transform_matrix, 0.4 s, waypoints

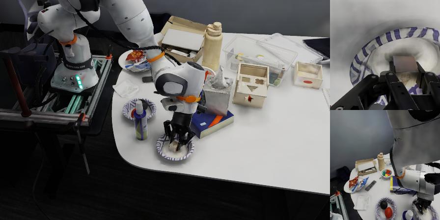R 466 -335 26, -17 -30 -94, 88 -48 0, 31. Camera 505 -1120 969, -7 72 -69, 99 10 0
matrix: 0.452 0.876 -0.170 0.466 0.823 -0.483 -0.299 -0.335 -0.344 -0.004 -0.939 0.026; gripper: 0.031

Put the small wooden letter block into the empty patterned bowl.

matrix: 0.457 0.874 -0.166 0.469 0.821 -0.486 -0.299 -0.336 -0.342 0.000 -0.940 0.022; gripper: 0.000
